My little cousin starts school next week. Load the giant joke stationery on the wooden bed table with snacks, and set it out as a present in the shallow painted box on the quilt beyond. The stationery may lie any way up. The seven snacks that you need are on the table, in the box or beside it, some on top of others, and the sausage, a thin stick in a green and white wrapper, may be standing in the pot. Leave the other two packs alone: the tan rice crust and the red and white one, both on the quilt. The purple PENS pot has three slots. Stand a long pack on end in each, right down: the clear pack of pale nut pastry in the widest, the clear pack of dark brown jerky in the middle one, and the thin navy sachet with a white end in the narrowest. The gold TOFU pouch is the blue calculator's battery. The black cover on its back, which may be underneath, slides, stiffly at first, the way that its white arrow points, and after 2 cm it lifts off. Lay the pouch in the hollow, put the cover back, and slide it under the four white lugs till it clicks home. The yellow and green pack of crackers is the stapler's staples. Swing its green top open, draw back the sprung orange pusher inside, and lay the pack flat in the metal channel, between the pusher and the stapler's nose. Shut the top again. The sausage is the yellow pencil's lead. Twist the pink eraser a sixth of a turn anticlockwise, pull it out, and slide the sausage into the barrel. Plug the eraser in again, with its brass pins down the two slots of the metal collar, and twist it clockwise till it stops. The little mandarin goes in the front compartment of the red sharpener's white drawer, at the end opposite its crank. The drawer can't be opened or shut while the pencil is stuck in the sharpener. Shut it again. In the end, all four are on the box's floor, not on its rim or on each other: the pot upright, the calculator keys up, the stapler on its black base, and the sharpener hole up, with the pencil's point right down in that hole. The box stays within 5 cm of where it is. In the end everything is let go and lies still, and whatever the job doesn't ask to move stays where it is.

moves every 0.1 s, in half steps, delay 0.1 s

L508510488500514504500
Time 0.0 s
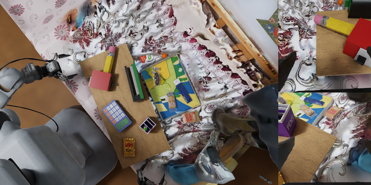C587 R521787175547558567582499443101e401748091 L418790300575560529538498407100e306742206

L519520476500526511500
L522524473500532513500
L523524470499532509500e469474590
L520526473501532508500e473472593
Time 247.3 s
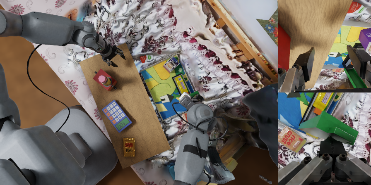C587 R567788259518596524554470579000e529681162 L476797303545585474574480564050e379669313

R474524557
R477530553e495536544
R480536554e494544547
R476538549
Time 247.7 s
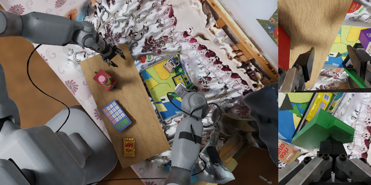C587 R562794270518595524554470579000e528686172 L476797303545585474574480564050e379669313

R479542546
R483550547
R483548540
R485552533
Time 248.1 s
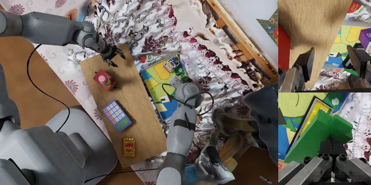C587 R558803280518595524554470579000e525694181 L476797303545585474574480564050e379669313

R489558534
R488556530
R490560525e484560527
R496564523e482566526
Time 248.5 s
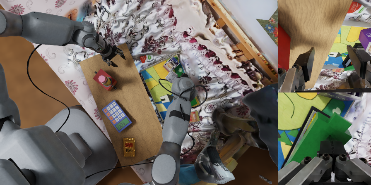C587 R556813286518595524554470579000e522702189 L476797303545585474574480564050e379669313

R490564519
R494544513
R501530508
R501518504
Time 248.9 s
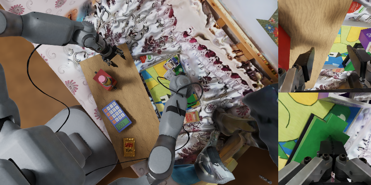C587 R555824289517596524554470579000e519712193 L476797303545585474574480564050e379669313

R500512500
R498508501
R499506503e499516496
R498504501e499516496
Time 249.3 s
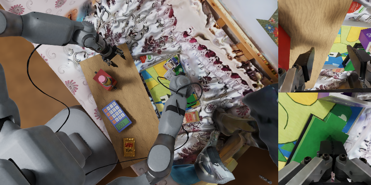C587 R555826289518595524554470579000e518713194 L476797303545585474574480564050e379669313

R496504500
R497470497
R497436497
R502444506
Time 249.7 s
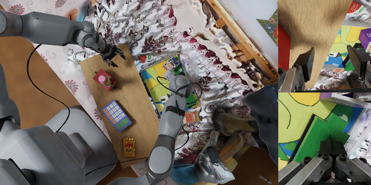C587 R554823289517596523555471579000e519713193 L476797303545585474574480564050e379669313

R503476508
hold
hold
hold
L469478497500496504540
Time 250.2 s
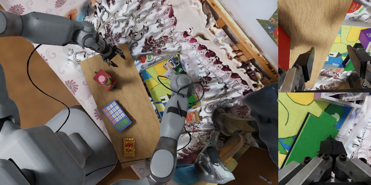C587 R555818290518595524554470578000e520710191 L476797303545585474574480564050e377668313

L436454494497490510540
L429454488495488508531
L434466482493490505513
L444478480495492504500
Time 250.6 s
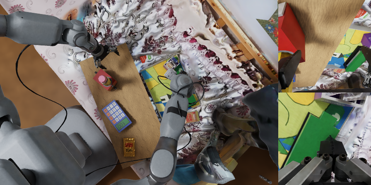C587 R555818290518595524554470579000e520710191 L465791302542587475570486570090e366665311

L444484476495492504500
L446488469493494505500
L448494468493494505500
L472494481
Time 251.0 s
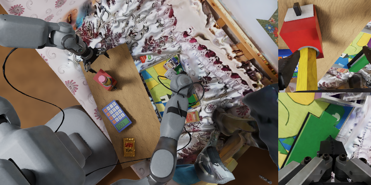C587 R555818290518595524554470579000e520710191 L452788296540588474566492574091e353665308

L478500480496496501500
L478504480494494502500
L477508479494496502500
L483506483496496501500
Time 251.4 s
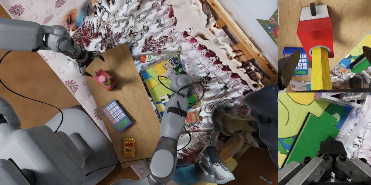C587 R555818290518595524554470579000e520710191 L448788293540587472565495576091e348666306

L487504488
L490502489497498499500
L490502491498498501500
L490504491496498501500e497498499
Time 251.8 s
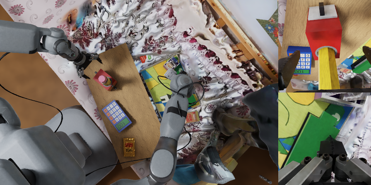C587 R555818290518595524554470579000e520710191 L445789290540587471563497578091e345667306

L493502492
L492502495
L496500495
hold
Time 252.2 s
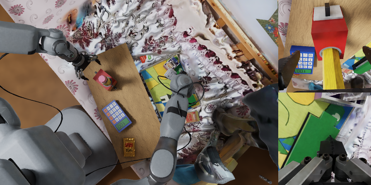C587 R555818290518595524554470579000e520710191 L444789288540587470563498578091e345667305

hold
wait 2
L512526493500498500500
L523548487
L513540484498498501500
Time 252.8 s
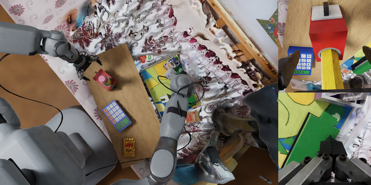C587 R555818290518595524554470579000e520710191 L446794287540587471562498579091e348668307

L512532487
L516530490
L513530489
L507518495
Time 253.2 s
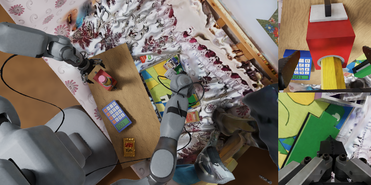C587 R555818290518595524554470579000e520710191 L449799285541587471561498579091e354670310

L505514496
L509514497
L509516495
L507514495
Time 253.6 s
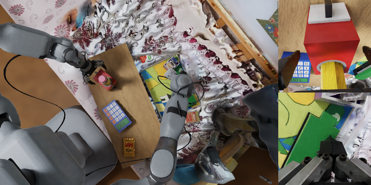C587 R555818290518595524554470579000e520710191 L450802284540587471561498579091e357671311

L505512496
L507512495
L508512497
L506508498
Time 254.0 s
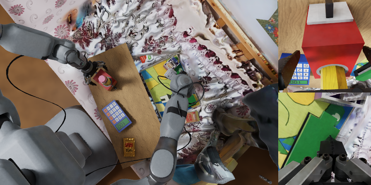C587 R555818290518595524554470579000e520710191 L451805283540587471561498579091e360672312

hold
hold
hold
hold
L500500500500500500460
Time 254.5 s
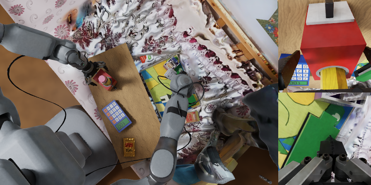C587 R555818290517595524554470579000e520710191 L451805283540587471561498579091e361672313

L500500500500500500460
L500500500500500500460
L500500500500500500460
L500500500500500500460
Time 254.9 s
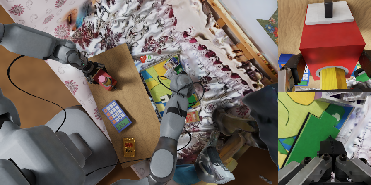C587 R555818290517595524554470579000e520710191 L451805283540587471561498579068e361672313

L500500500500500500460
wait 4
R515500482508498497500 L505470496
R530498466516498496500 L510442492
R538498454516500496500 L519424489501498497490
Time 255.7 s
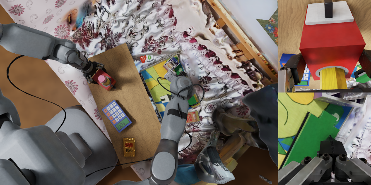C587 R557818288518594528553466578000e522710187 L451803283539587471561499579068e361671312

R530496461516498496500 L540438481504496499490
R525498463518496498500 L558454472504494500490
R529500457518496498500e519514418 L567460467506496500490
R530502455516498496500 L569472479506496498490
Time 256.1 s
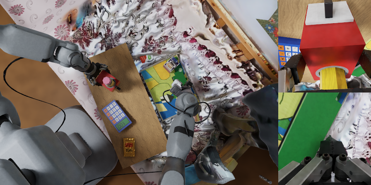C587 R565818279521589540551455574000e528710171 L458793280539589476557498582068e363666311

R526500461518498496500 L574480492504494499490
R529498462518498496500 L576484504504492500490
R517500472508500499500 L581488513506494498490
R503500490 L580492515505496496490
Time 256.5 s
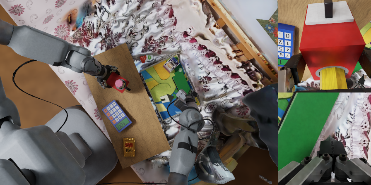C587 R571818271523584550549446569000e530712158 L472790279539590480553496585068e376663311

R496496506 L578496520504494499490
R500496504 L579500518504494499490
R501496502 L582502519503496497490
R501496502 L578502516502496495490
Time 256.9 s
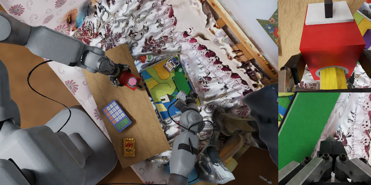C587 R571818271523584550549446569000e530712157 L486791282540590484549494587068e390664310

R501496502 L580506513502494495490
R501496502 L582508508500494496490
R501496502 L580508509
R501496502 L580512509500496496490e563518485
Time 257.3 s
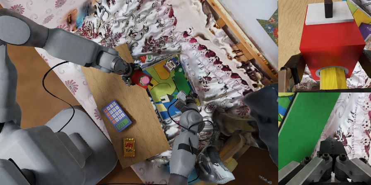C587 R571818271523584550549446569000e530712157 L500794284541590486546492588068e402668309

L579518505500494496490
L577520501500494496490
L570528506500492494490
L565536508497492492490
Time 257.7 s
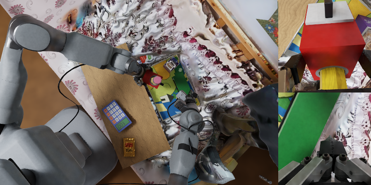C587 R570818271523584550549446568000e530712157 L514799284543589488542492590068e414673306

L556536507495492493490
L540520504498494494490
L519514512498496494490
L505514519496496495490
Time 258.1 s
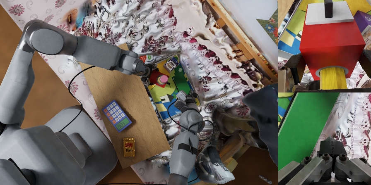C587 R571818271523583550549446568000e530712157 L522807285546588488538492592068e420681305

L498516524497496497490
L499512522499496496490
L504506516
L505504513
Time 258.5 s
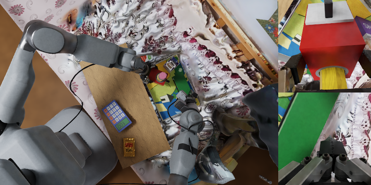C587 R571818271523583550549446568000e530712157 L521811289548587488536494593068e419684307

L505502513499498496490
L504502511
L502502512
L504502511499498496490
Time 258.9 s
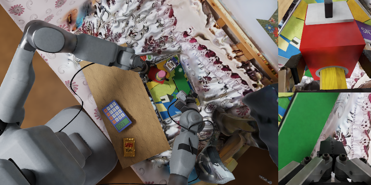C587 R571818271523583550549446568000e530712157 L520813290548587488535494594068e418686307

L507498508
L507496506
L510492503
L510490505
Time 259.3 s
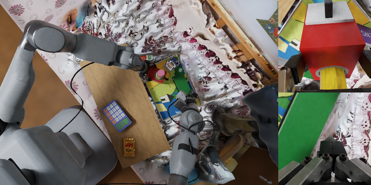C587 R571818271523583550549446568000e530712157 L520814291549586487534495594068e418687308

L508492504
L504494500
L504494500
L504494500
L504494500
L504494500
L504494500
L504494499
L502496499
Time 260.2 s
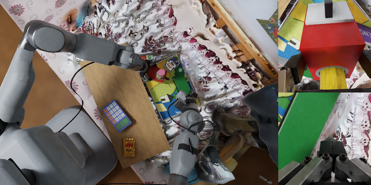C587 R571818271523583550549446568000e530712157 L521814292549586488534494594068e418687308

hold
hold
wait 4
L507516495
L514532491
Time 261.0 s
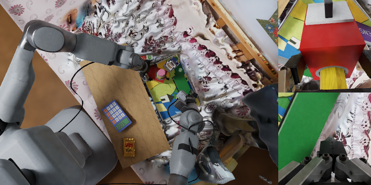C587 R571818271523583550549446568000e530712157 L521813292550586488534494594068e418687308

L509530490
L501528497
L501526504
L498528501
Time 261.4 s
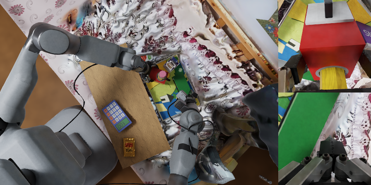C587 R571818271523583550549446568000e530712157 L523818291550586487534494594068e420690307

L497520499
L498516501
L498516501
L496520500
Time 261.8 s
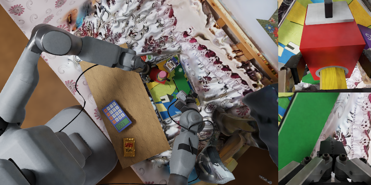C587 R571818271523583550549446568000e530712157 L523821290550586487534494594068e421693306

L496520500
L498520501
L498516501
L496512501
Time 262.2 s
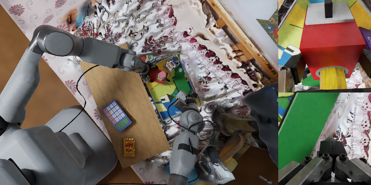C587 R571818271523583550549446568000e530712157 L523824290550586487534494594068e422694306

L496508501
L498506501
L498506501
L498506501
L497506499
L497506499
L497506499
L497504499
L497504499
L497504499
L497504499
L497504499
L497504499502500499514
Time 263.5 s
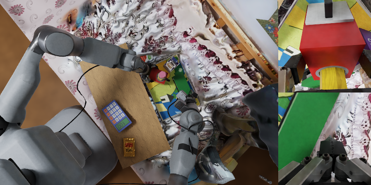C587 R571818271523583550549446568000e530712157 L523825291550586488534494594068e422695306

L497502499502500499514
L495502498501500502512
L491506499
L491508499
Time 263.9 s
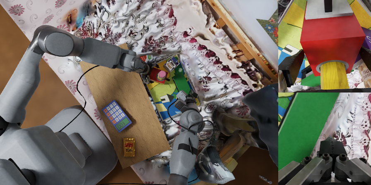C587 R571818271523583550549446568000e530712157 L524824291551585488534493594080e422695306

L491508499
L491508499
L491508499
L491508499
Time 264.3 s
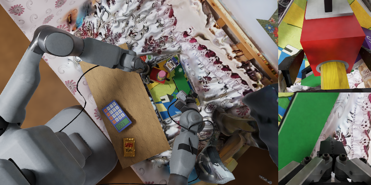C587 R571818271523583550549446568000e530712157 L524824291551585489534493594081e422695306

L493508498
L495506498
L495506498
L496504500
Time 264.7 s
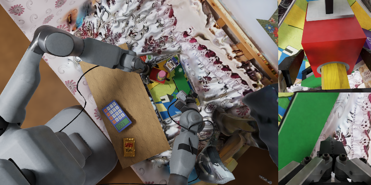C587 R571818271523583550549446568000e530712156 L523824291550586489534493594081e422695306

L496504500
L496504500
L496504500
L496504500
L496504500
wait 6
R469476475501498504540 L486474503
R436452449501498508540 L471450509
R426458449501498515540 L474442512
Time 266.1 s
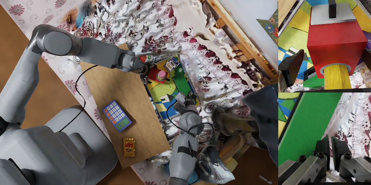C587 R568815267522584550550446568018e530710152 L520822291549586488534494594081e420693307

R423476464501494521540 L479450508
R430486462499494522540 L480458503
R461488474500498513540e494508462 L487470505
R456490478502498512533e494514462 L497484503
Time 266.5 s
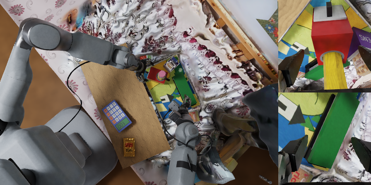C587 R555810258510586550554453570074e530706140 L515814292550586488533494594081e414686309

R440496469501498519520 L501494502
R432498459499498522509
R454496474501500515500
R452498473501498515500
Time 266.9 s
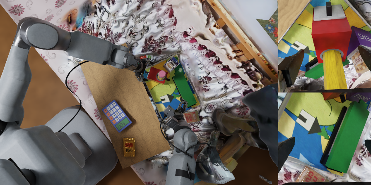C587 R544808252500586551559459570101e529708131 L515812292550586488534493594081e413684310

R440496469502498518500
R433496463501500521500e485514452
R452498473500500513500e488516466
R451496477503500514500
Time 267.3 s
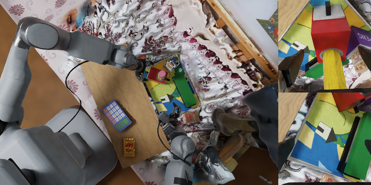C587 R534807245489585552563466569101e527708124 L515812292550586488534493594081e413684310

R438494472502500518500
R431496464501500519500
R449496476500498513500
R449494478503498514500
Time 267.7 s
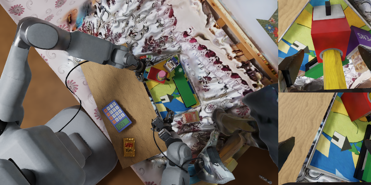C587 R523806239480583553567472569101e524709117 L515812292550586488534493594081e413684310

R439492473502500518500
R432494465501502521500e478514459
R449496478503500514500e483514470
R447496479504502516500
